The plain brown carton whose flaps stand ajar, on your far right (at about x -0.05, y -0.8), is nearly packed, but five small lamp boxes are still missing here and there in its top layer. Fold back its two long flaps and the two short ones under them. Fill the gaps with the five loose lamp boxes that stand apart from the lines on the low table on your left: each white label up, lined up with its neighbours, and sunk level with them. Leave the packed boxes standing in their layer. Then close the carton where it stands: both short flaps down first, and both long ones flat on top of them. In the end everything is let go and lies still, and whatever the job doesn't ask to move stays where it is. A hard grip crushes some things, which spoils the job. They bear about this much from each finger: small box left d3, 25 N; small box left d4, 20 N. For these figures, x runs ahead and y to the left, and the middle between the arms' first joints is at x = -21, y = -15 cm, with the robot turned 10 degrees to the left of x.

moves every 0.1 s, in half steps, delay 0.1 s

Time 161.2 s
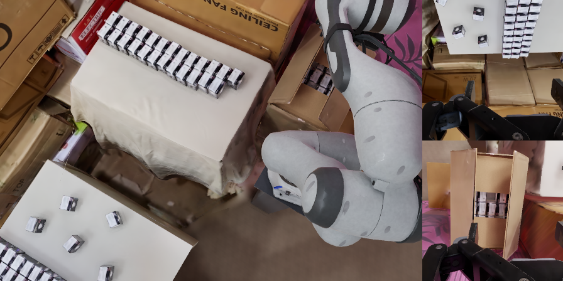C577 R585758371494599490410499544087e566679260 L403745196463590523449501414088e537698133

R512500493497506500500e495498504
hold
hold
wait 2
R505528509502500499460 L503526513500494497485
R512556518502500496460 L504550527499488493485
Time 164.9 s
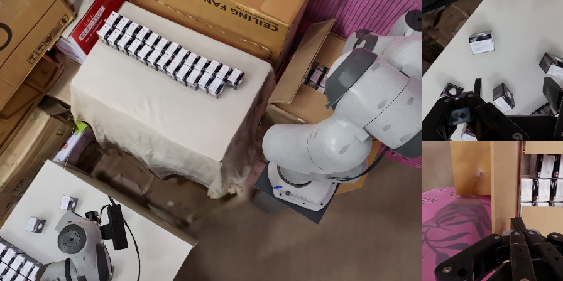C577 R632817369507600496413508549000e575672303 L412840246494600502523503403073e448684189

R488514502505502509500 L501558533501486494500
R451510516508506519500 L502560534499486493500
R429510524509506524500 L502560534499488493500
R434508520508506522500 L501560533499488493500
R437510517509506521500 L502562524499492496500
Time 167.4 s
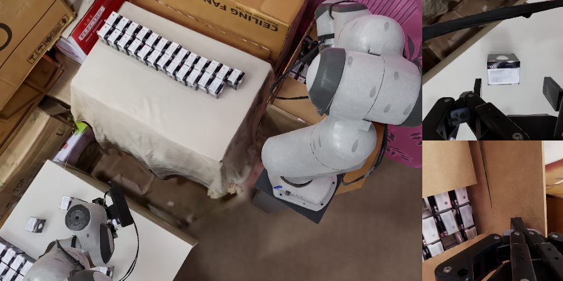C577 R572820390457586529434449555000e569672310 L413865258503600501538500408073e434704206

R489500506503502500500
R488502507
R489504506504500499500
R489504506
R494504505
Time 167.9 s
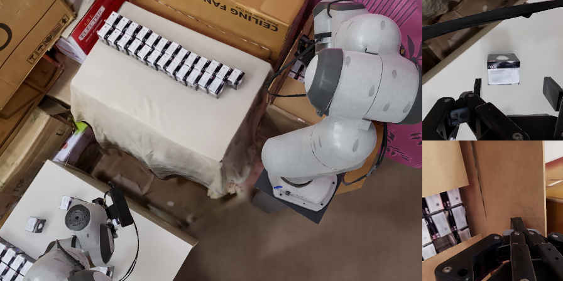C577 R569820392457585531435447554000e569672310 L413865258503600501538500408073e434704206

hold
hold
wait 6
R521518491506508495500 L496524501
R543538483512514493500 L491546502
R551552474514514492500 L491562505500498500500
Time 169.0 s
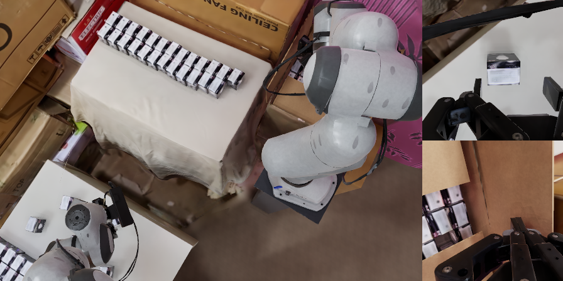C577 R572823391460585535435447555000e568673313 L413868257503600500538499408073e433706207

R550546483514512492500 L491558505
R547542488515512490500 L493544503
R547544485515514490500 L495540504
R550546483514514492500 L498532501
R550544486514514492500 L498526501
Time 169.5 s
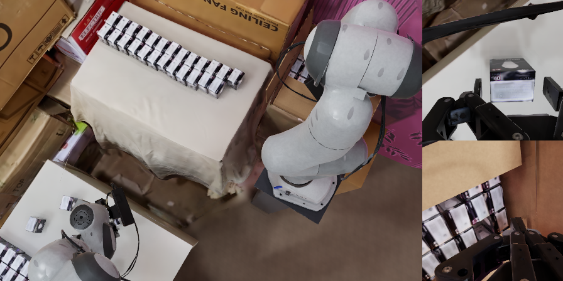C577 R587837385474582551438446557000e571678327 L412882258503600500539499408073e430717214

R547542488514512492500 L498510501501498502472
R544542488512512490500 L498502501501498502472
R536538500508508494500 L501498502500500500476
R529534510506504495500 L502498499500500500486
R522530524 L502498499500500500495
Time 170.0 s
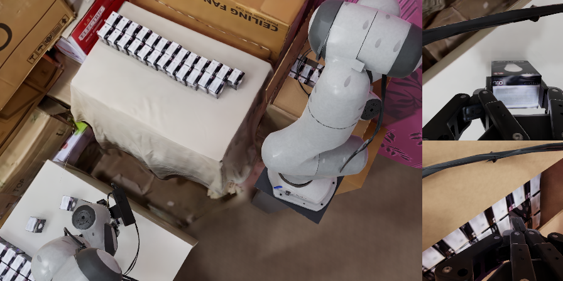C577 R597846383484579559439445557000e574684340 L411884258502600501539500408047e430720215

R518530526
R512514524
R508502517
R502476506
R500460503
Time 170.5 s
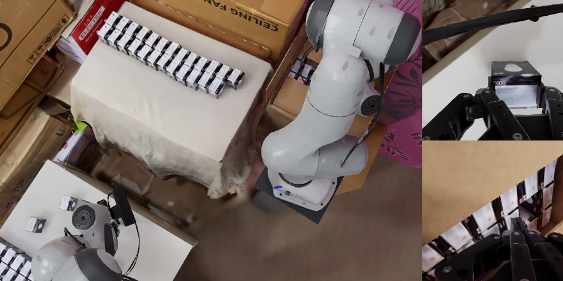C577 R600851388485578560439445557000e574689346 L412884258502600501539500408044e430719215

R500454503 L500470500
R499460506 L500440500
R499474506 L502432499
R502470509498502501500 L502436496
R503464510499502498500 L504442499
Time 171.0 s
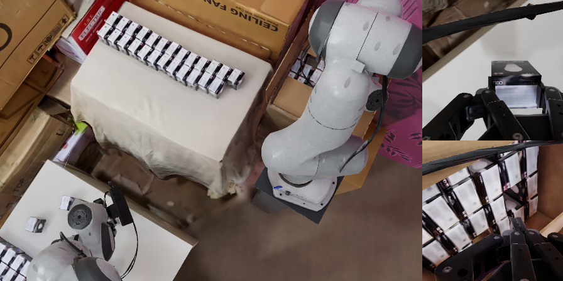C577 R601842389485579560439445557000e574683337 L411873258501600501540500408044e433710211

R503466510 L502442499
R505458516496502495500 L502466499
R512450524494502492500 L503496500
R515438542492502491500 L504510502
R517446543494502492500 L500504503
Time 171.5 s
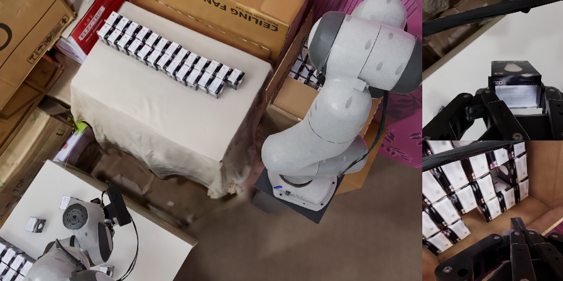C577 R604831395491581558437450560000e572678328 L412864258502600500540500408044e435703206

R522460544494502492500
R522468544494504492500
R515478532495502494500
R510488525496502495500
R513494523496502495500
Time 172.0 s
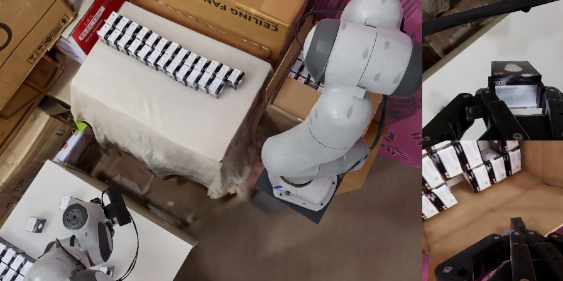C577 R609822405498584554435458563000e569677325 L412864258502600501539500408044e435703206

R517490527496502495500
R510492522497500497500
R504496512
R508498509499502498500
R507498512
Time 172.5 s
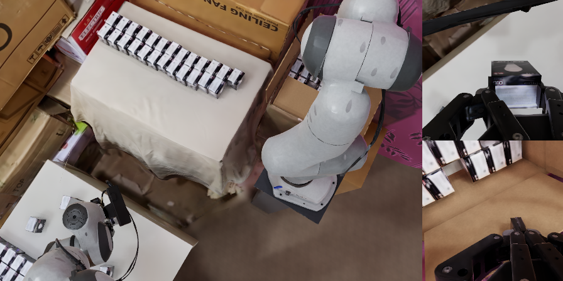C577 R611821410501585553434461565000e569678328 L412864258502600501539500408044e435703206

R507498515
R506500513
R507498512
R506498511
R504498505
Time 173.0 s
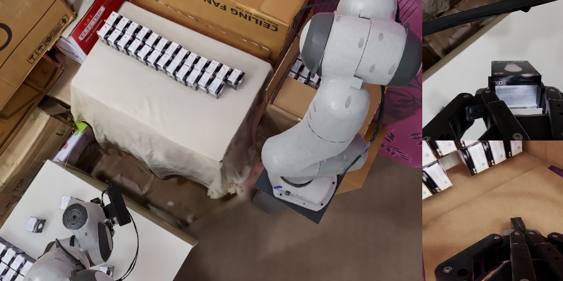C577 R613820413503585552435462565000e569679330 L412864258502600501539500408044e435703206

hold
hold
hold
hold
R485514484491488505500 L506478513
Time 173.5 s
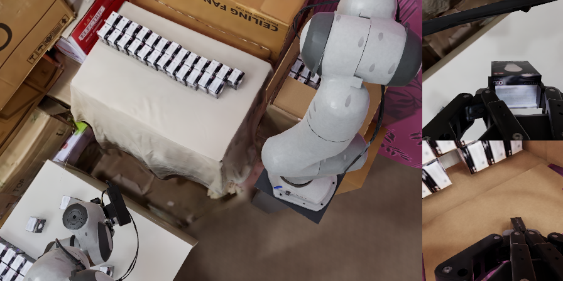C577 R613820413502585552435462565000e569679330 L412864258502600501539500408044e435703206

R470526465480476511500 L513454526500502500500
R464534455476472514500 L522444537497506500500
R467526459477472513500 L526452536497508500500
R470526460477474513500 L529468543499510498500
R469530458477474513500 L528470547498512501500
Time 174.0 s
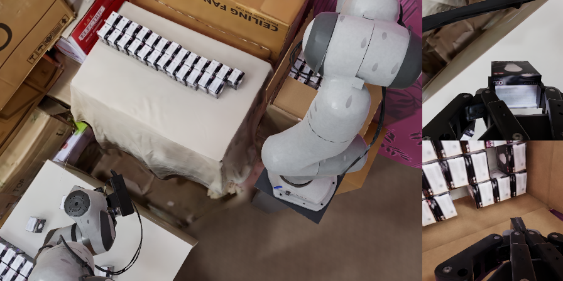C577 R605827405484592535424466556000e570679330 L416854267503600500535499406044e440697204

R470530460477472513500 L527466550497512503500
R472530461477472513500 L527466550497512503500
R473528463477474513500 L528468547497512500500
R471530464477474513500 L525470547497512500500
R472532461477474513500 L526468548498512501500
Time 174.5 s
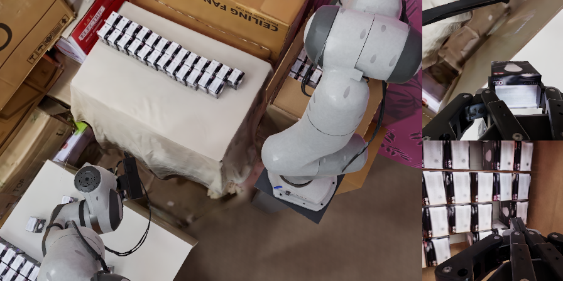C577 R596836394466594509416466542000e571681335 L424846280502600498523498403044e445695207

R473530463479472512500 L528468552498512501500
R473528463479472512500 L529468549497512500500
R471528464479474512500 L526468548496512501500
R474530467482478509500 L526470548497510503500
R477530468485480510500 L530472550498512501500
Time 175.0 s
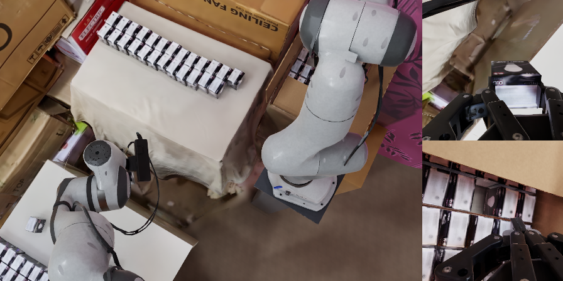C577 R588844383457588481411463527000e571688345 L431838294501600496512496401044e449695210

R482528471491488505500 L527472550497512500500
R486526476495494504500 L524470550497512500500
R486526476 L526470551498512501500
R486526476 L528470552498512501500
R492506486 L527474550497510500500
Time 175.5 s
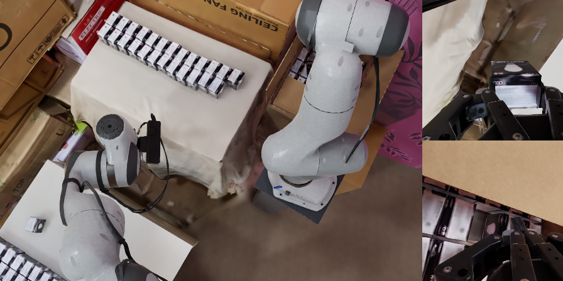C577 R583852374455585471411461522000e570692349 L440829309500600495498495400044e453697215

R493482495 L526474551497510500500
R496460501 L527480553498510501500
R497454493 L528482554497508503500
R494456489 L528486554497508503500
R493460488 L525488557498508501500
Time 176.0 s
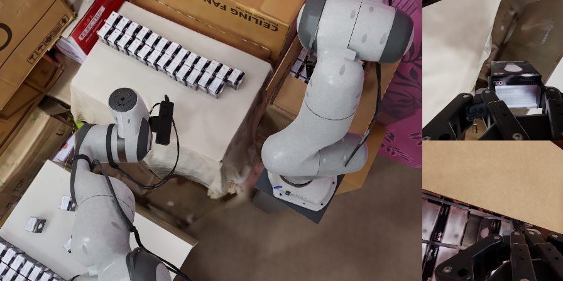C577 R582844373455585472411460522000e570686343 L448823323500600493490493401044e456702221

R488454482498500494500 L525494557
R486448476497498493500 L528496557500504503500
R479442468495496491500 L529500559
R478444463494498489500 L528500560498504504500
R475450456494496487500 L525502560
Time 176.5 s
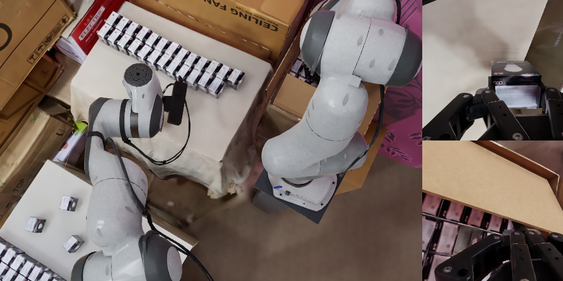C577 R578831367461586468408467522000e569678326 L457822338500600493485493401044e460712230

R471456451494496487500 L526502561
R470466447494496487500 L528500560500502503500
R472472446492496486500 L528500560500504503500
R468482444492496486500 L513512536
R467488447494496487500 L500524513
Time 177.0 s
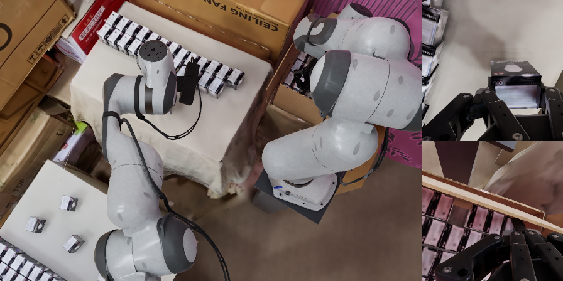C577 R570822353474588460404480520000e571672306 L464823351499600493483492402044e465724239

R475498456497498493500 L492526499
R480502465 L496520501
R504492505503502497500 L501516502
R520480538505502496500 L500514503
R533470553509506492500 L497508503500500503528
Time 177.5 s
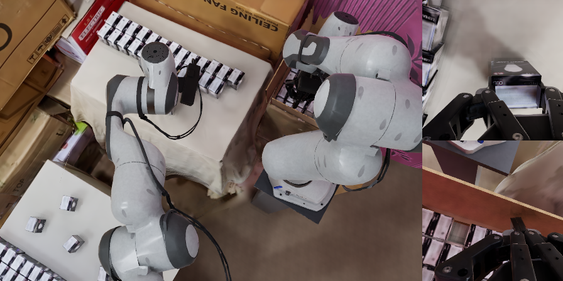C577 R567821349478589460403485520000e572671297 L464829351500600492483492402044e466728240

R532472546511510488500 L497502503500500503528
R531474539519514485500 L498498501500500503525
R530470540522516482500 L498498501500500503515
R519484521512508490500 L497500500500500503506
R514488517511508491500
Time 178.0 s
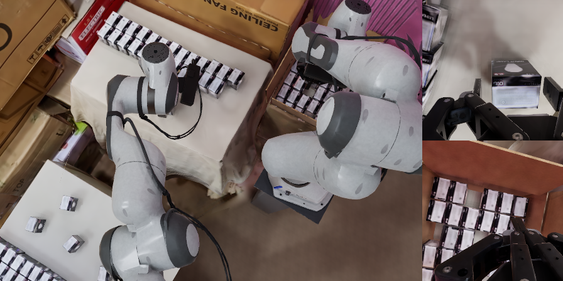C577 R576814361485596475405493529000e572671288 L463829351499600492483492402073e466729240

R518486526514512489500
R521480527516510487500
R509490508508504494500
R508496509506504495500
R508494514508506494500
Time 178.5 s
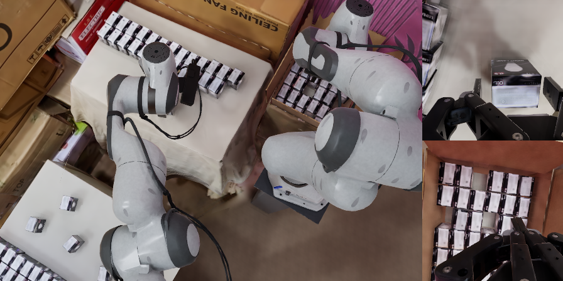C577 R580810366491598485407497536000e571672282 L463829351498600492483492402073e466729241

R511490514508504494500
R508492509507504497500
R508494509505504496500
R506494508506504495500
R506492511506504495500
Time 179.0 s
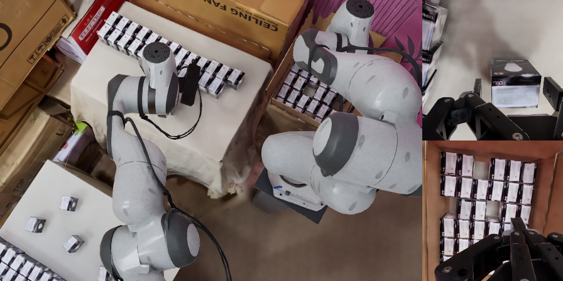C577 R582808369495600492408499540000e570672280 L463829351498600492483492402073e466729240

R505494506505502496500
hold
hold
hold
hold
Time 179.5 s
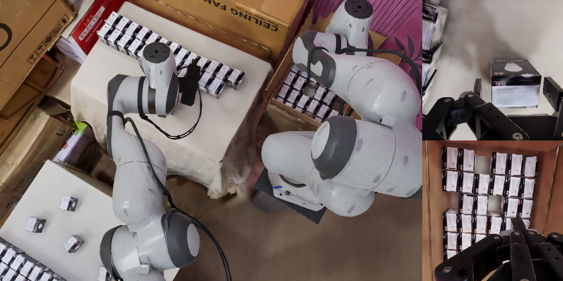C577 R583808370497600494409500541000e570673278 L463829351498600492483492402073e466728240

R475490494497494503500 L495470497
R450480486495488504500 L491440492
R456480489495490504500 L492446491
R458484485494492499540 L485470481
R449486482490490498540 L476488476
R430480477488492492540 L457484463
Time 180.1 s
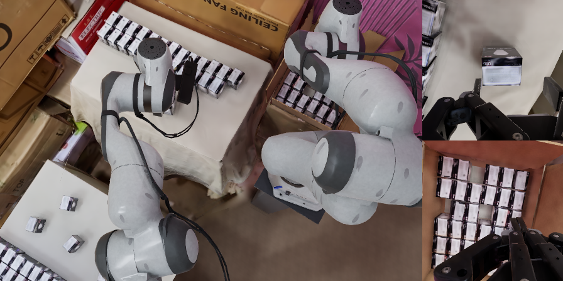C577 R574804367497599489406501533007e570674274 L460820349497600492483492402073e465721237

R436480474487494487540 L452482454
R439486472487496484538 L454498452503502497500
R436488472487498484528 L454504455
R436488474489498486519 L452500454
R434490479488498489509 L452496454
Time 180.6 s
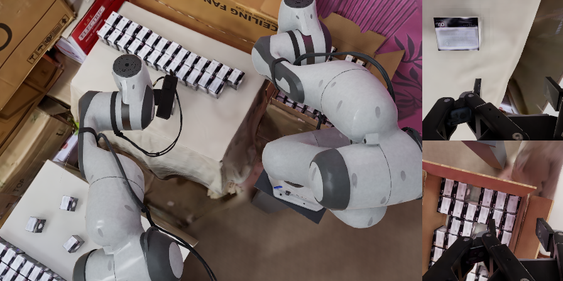C577 R555800359513597477405519527059e569674273 L444817336498600493483493402073e458709228

R432492485492498493500 L453502458500502497500
R430494487495498497500 L452506456
R430496489 L453510458503502497500
R430498489500498503500 L455512459
R429500495502498506500 L456520458
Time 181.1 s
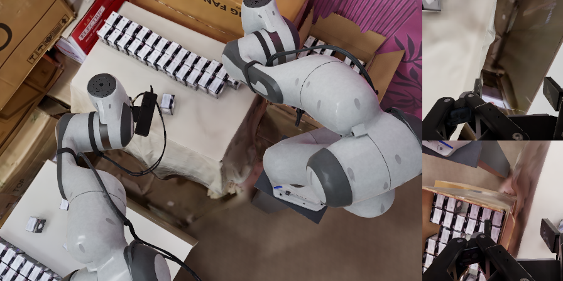C577 R538799355516595474405523524059e567673278 L431819324498600494482494402073e453704221

R429502495502498506500 L456524461500504497500
R428504496501498507500 L458528464
R426506498501498507500 L457530463503502497500
R429508498501498507500 L457532463
R428510496502498506500 L457534463
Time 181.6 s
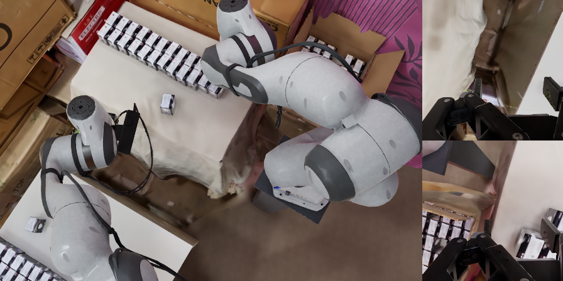C577 R521800355512596476404517522059e565672283 L420826315499600495480495402073e449702217

R428514496502500506500 L457532465502502499500
R428514496502500506500 L458534467503504497500
R429514498501498507500 L457536465
R429514498501498507500 L456536464
R429514498501498504500 L457536465502502499500
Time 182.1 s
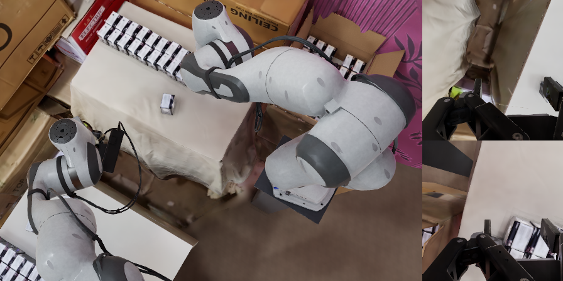C577 R503803354507597479403511521059e560671291 L407835304500600496479496402073e443703214

R428514496502498506500 L458536467
R428514496502498506500 L454536465503502497500
R431514497501498507500 L454534465
R429514498501498507500 L455534467503504497500
R428514499502500506500 L457536468
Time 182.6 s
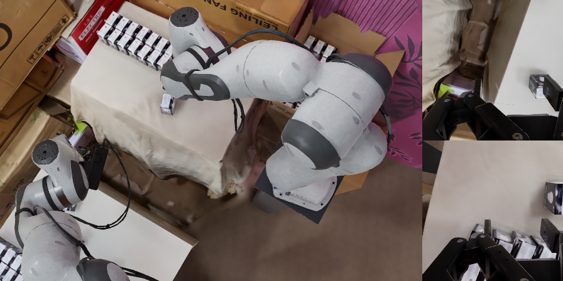C577 R483807353502598481402505518059e552672301 L394845292501600498477498403073e436707211

R429514498501500504500 L455536467
R429514498501498504500 L454536465
R430514499502498506500 L454534468503502500500
R432516498502498506500 L454536468
R460510498 L452536466502504499500
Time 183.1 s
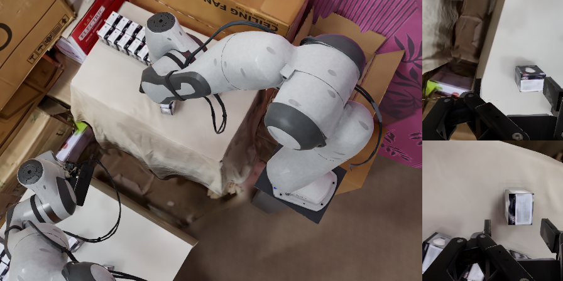C577 R467811353497598483402500518059e545674308 L383853283501600499477499403073e430711209

R488502502 L454536468
R504496502 L472520484
L480518488503502500500
L479518486
L472524478
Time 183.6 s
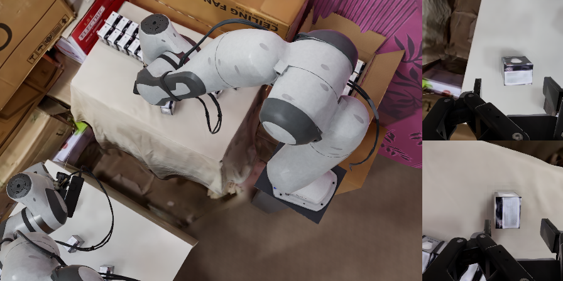C577 R464812353497598483402500517059e543675311 L374859276502600500475500403073e425716207

L480518488
L490516500
L495516504
L494522499
L493518498
